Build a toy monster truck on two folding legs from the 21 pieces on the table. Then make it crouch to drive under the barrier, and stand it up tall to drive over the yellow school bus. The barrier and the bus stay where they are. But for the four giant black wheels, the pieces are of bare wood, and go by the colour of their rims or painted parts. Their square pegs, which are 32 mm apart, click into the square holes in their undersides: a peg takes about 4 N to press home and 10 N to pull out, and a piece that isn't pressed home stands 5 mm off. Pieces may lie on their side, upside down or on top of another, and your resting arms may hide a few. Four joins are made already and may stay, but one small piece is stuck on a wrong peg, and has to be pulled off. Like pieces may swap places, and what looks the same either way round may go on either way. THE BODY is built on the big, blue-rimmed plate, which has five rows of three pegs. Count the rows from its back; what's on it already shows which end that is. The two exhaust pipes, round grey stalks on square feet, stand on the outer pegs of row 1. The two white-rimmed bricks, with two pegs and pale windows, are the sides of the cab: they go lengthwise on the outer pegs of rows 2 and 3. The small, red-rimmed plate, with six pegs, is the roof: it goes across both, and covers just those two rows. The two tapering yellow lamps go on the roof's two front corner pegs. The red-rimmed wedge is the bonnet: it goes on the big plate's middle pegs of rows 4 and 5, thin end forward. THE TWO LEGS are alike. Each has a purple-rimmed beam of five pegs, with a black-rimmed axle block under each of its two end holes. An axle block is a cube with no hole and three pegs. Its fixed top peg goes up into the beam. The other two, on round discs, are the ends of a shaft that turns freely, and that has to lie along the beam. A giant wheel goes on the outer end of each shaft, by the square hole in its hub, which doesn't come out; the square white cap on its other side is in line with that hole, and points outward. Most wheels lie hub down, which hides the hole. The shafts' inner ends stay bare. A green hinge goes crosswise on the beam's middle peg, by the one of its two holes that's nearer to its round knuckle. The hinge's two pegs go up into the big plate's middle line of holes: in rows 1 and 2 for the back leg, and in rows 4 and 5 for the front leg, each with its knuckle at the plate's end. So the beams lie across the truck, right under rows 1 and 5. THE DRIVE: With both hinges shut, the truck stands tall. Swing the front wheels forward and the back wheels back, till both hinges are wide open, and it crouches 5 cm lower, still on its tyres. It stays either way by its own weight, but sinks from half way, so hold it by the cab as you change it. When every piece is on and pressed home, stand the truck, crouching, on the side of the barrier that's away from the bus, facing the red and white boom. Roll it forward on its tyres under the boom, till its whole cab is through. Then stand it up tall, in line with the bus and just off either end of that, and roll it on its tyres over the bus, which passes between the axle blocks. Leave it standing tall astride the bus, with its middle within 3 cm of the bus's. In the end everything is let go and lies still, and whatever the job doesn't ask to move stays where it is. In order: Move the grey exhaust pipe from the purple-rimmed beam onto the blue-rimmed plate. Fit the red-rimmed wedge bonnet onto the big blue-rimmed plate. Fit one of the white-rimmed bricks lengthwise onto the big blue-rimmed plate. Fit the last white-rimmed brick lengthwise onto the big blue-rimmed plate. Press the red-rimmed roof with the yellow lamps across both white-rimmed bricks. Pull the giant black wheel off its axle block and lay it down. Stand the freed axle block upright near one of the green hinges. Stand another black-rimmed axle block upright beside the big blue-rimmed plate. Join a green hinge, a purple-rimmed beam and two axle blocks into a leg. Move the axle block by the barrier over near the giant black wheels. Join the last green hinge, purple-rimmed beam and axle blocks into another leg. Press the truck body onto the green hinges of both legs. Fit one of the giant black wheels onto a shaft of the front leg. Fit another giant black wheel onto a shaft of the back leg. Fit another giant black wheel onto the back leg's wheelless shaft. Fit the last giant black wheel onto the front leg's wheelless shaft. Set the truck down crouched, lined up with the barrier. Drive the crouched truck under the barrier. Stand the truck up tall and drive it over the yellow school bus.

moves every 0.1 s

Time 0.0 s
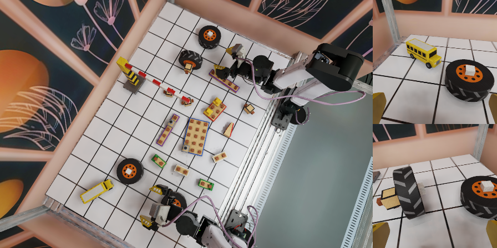C579 R540706361419520556558509581093 L466704216407516534535500594093

R503503498497500494467 L503503499497500494466
R506506496493499489467 L506507498494501488466
R507494497492499486482 L505495497493501486482
R504479500493499487500 L501481497493501486500
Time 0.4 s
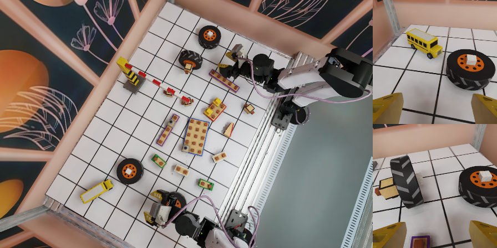C579 R542705360422530554559508580061 L468704215409525533535501594060

R508479502491500483500 L500481492492501482500
R516490503489500478500 L504492484490500477500
R529503499485501472500 L514506473488498470500
R538509494483501470500 L523513469487498466500
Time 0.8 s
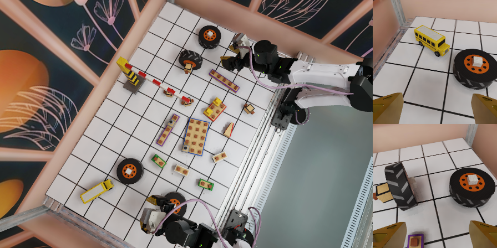C579 R545697363429546554563505578060 L467697210414543528532502595060

R546506486481500470500 L534510465489498465500
R552501481481500472500 L542505463491498465500
R554496476481500475500 L549499465493498468500
R553492472482500477500 L552495469495498470500
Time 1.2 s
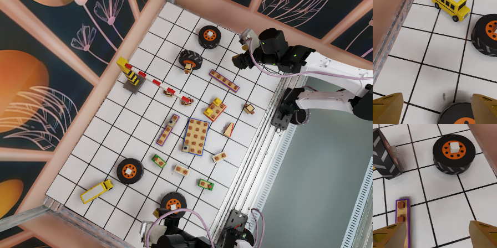C579 R558695361446569547567501574060 L475696198430569518526501597060

R548489471484500481500 L551491475497498475500
R543487471486500485500 L548489479499498479500
R533484479491500491500 L536485484500498486500
R523481486495500496500 L524480488501498493500
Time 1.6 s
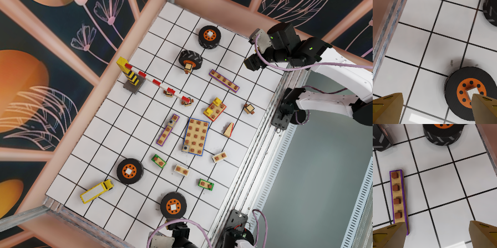C579 R569691356457581540569500572060 L485693191443581513521499598060

R513483491 L513483494
R507487493 L508486498
R503489494 L506489500
R502489495 L504488501
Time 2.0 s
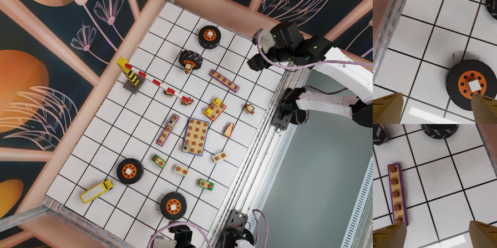C579 R571690355460583539570500572060 L488692190445583512520498598060

R501488496 L502487501
R500487497502498502500 L501487501501501503500
R500489498 L500488501501501503500
R499493499 L501493501
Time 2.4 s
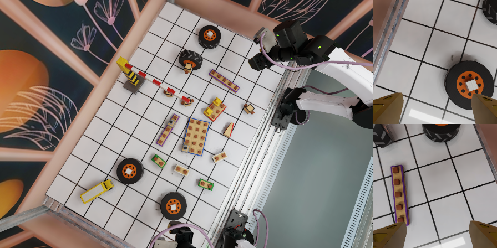C579 R571687354458581540569501572060 L488689190443581514521498598060

R500498499 L501498500
hold
hold
hold
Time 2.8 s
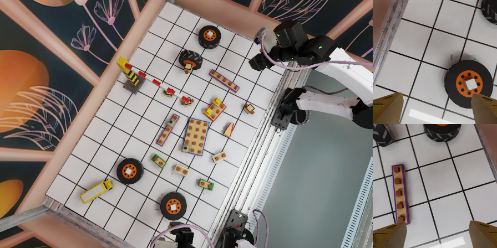C579 R571687354458582539568501573060 L488689190444581514521498598060

hold
R504488498499502497478 L496497513509492493491
R510477495498503494478 L493494525518484486491
R511455493503503496488 L482489542525476479495
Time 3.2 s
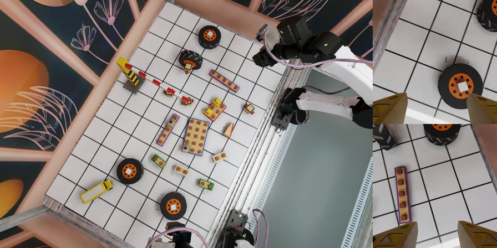C579 R572680354457581540568500573039 L486685194446583517514489598052

R511446490507503497500 L477491554528471474500
R515440483514503501500 L475498563526468470500
R520436479519504505500 L477502567524466468500
R528436474521505514500 L481509570520465467500
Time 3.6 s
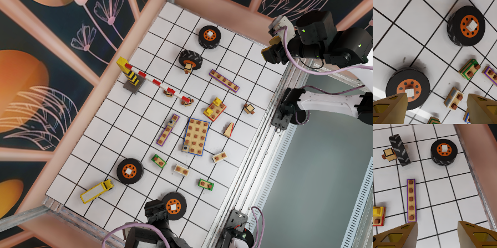C579 R573658346448570549564493577039 L472679214462589527485465592052

R533436473520505521500 L484517571516465466500
R512443472509502522500 L492526571511466466500
R487448473498498520500 L496532571508466466500
R456464473489497511500 L503539568504467466500
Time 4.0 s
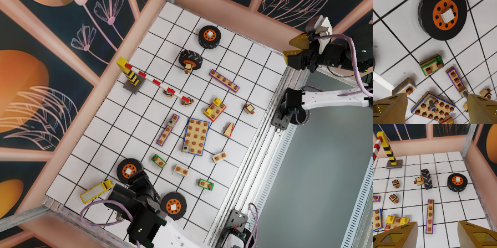C579 R577638333427549548555499584039 L464682236477592532455461580052

R436483471483496501500 L507544567501467467500
R426502468483497493500 L513550563498469469500
R426510466484498491500 L518555560495471470500
R432517461484498490500 L520557553494475474500
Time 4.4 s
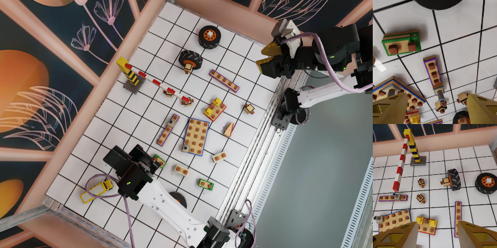C579 R552634321427560532547510588039 L461695261494595532426474562052

R436519459484499490500 L518557548494478478500
R440525458485500490500 L518554536494482483500
R442531456487500489500 L516552528494486487500
R445540455488501487500 L515547515494491490500
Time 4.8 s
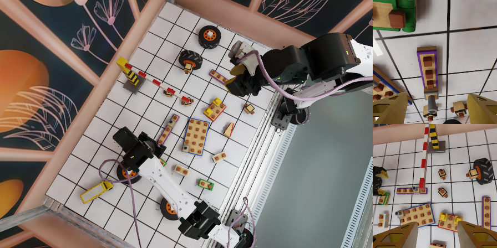C579 R531640308433572520544516588039 L465708272503596528416487552052

R447545454489501486500 L514544507493495492500
R451550454490502485500 L511536501494497493500
R455554454491502485500 L511533498493498493500
R460560455493502484500 L512532497493498493500
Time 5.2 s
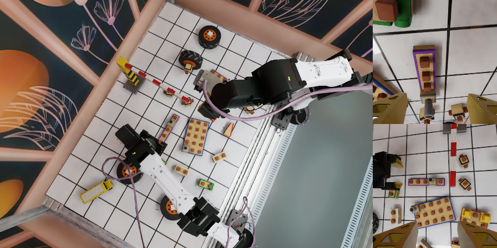C579 R514654293444582512545518588039 L465710274503596529415487551052

R463564456494502483500 L512531496493499493500
R467570460495502482500 L512529496494499494500
R470574463497502482500 L512529496493499494500
R473578477500501481500 L510526497494499494500
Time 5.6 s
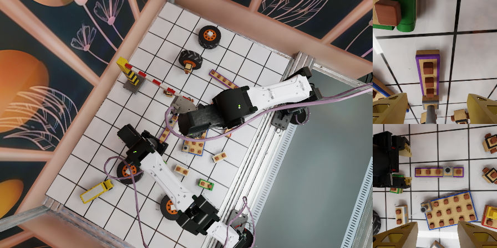C579 R501673281456590507546515588039 L466715274505596526414491551052

R474580488502499481500 L507517498496499496500
R472572509503499485500 L503506497498499498500
R472564525504499488500 L501498497
R475554534504501491500 L499496499
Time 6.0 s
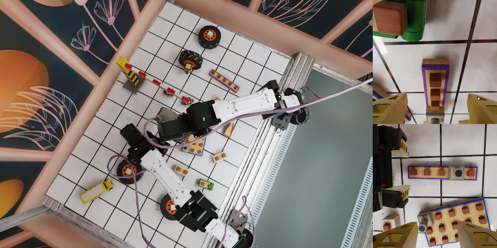C579 R491692282468594508546509588039 L468719274508597524414495550052

R476547533504501494500 L499496499
R488544521504501494500 L499496499
R496543512503501493500 L499496499
R500536504503500494500 L500496499
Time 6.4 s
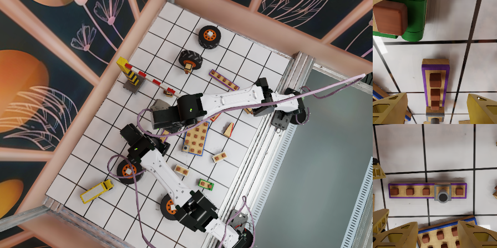C579 R487700290471595510549505587039 L468719274508597524414495550052

R501530502503500495500 L500496499
R500524501502500496500 L500496500
R501522502502500496500 L500496500
R502521503502500496500 L500496500
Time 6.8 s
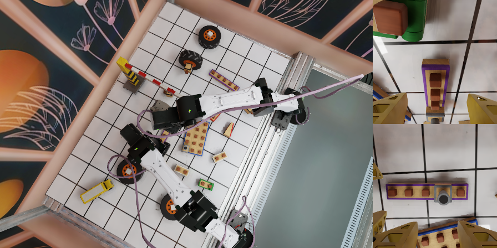C579 R486701290472595510549505587039 L468719274508597523414495550052

R502522502502500495500 L500496500
R502518502502500496500 L500496500
R501512501502500497500 L500496500
R501509501 L500497500
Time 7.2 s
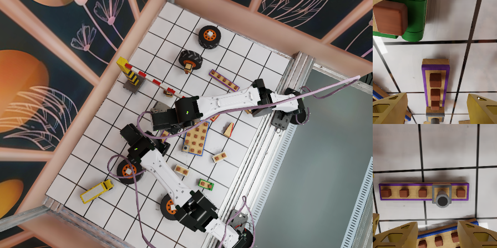C579 R487705290474596511549503587039 L468719274508597523414495550052

R501506502 L500497500
R501503502 L500497500
R500500502 L500497499
R500499502 L500497500
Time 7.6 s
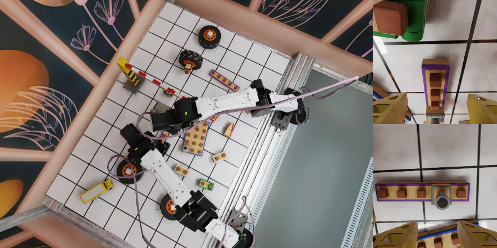C579 R487707290476596511549502587039 L468719274508597523414495550052

R500499502 L500497500
R500497502 L500497500
R500495502 L500497500
R500495501 L500497500
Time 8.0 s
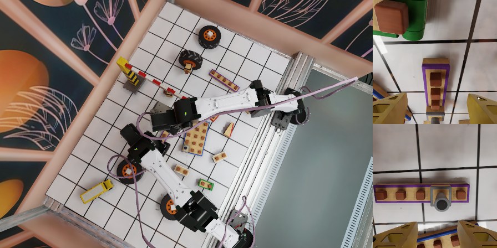C579 R487707290475596512549502587039 L468719274508597524414495550052

R500496501
R500497500
R501498500
hold
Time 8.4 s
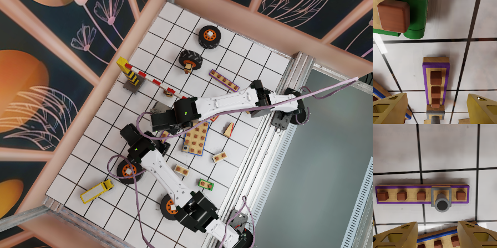C579 R486707290475596512549502587039 L468718274508597524414495550052

hold
L499510503500500501500
L498521506500500502500
L499528506
L500533507
L500530507499500501500
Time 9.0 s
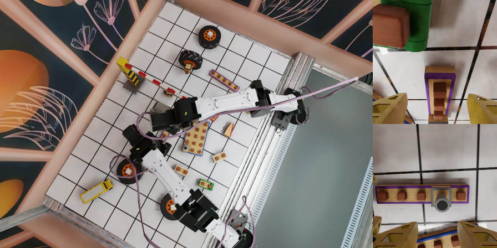C579 R486707290475596512549502587039 L469723274509597523414496551052

L500527507
L498523506
L498522503
L498521502
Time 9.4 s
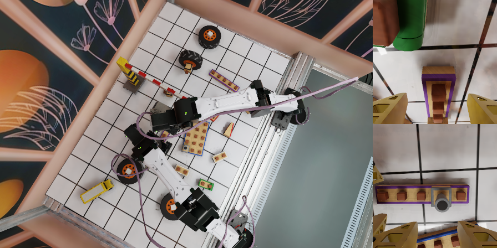C579 R486707290475596512549502587039 L469724275508597524414494551052

L499520501
L499520501
L499520501
L499518501
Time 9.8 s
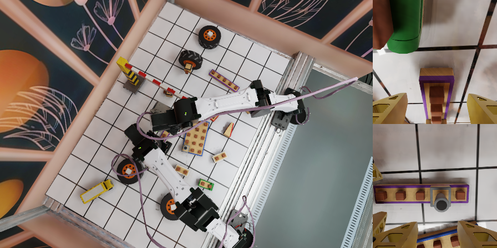C579 R487707290475596512549502587039 L469725276507597525414493551052

R500498500 L500517500
R500498500 L501515498497500498500
R500498500 L501509498
R500498500 L500503499
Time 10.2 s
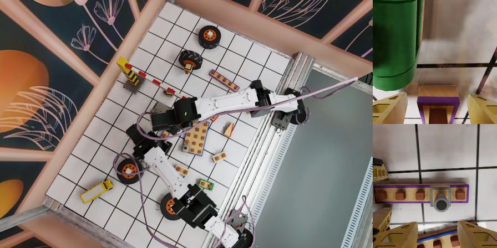C579 R487707290475596512549501587038 L469730275508597522414496550052

R500498500 L499497500
R500498500 L499496501
R499498500 L499496501
R499497500 L499496501
R499497499 L500497500
R499497499 L501498499
